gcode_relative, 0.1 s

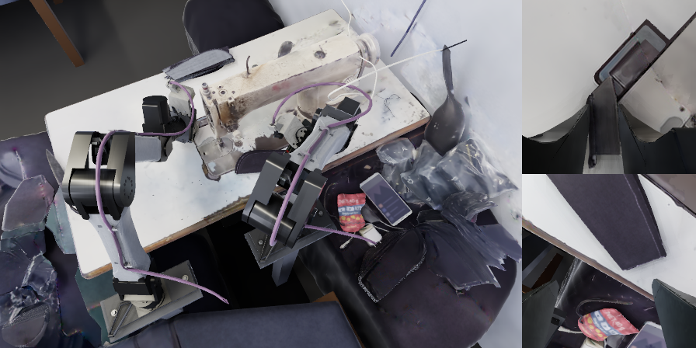R 129 -299 61, 42 20 -88, 55 -83 7, 86. L 410 -71 19, 57 -63 -54, -73 -68 2, 26. Camera -203 -9 857, 40 -19 -90, -44 -90 -1

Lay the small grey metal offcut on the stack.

T1 G91 G1 X-8.6 Y-8.2 Z-1.0 A0.5 B0.3 C-3.3 S86.8
T2 G91 G1 X-7.1 Y2.6 Z9.6 A-0.4 B0.4 C0.4 S18.5
